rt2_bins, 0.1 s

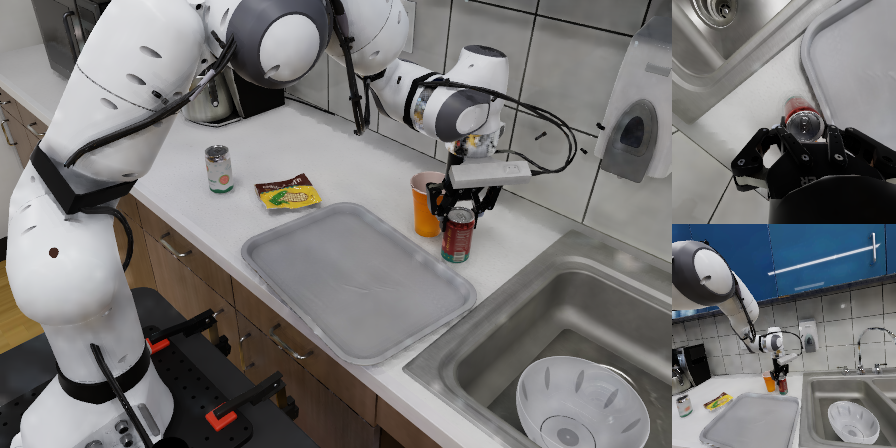R 656 -115 76, 0 0 -100, -82 57 0, 58. Camera -140 -603 724, 56 59 -58, 72 -69 0

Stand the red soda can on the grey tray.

0 128 128 135 128 128 128 203
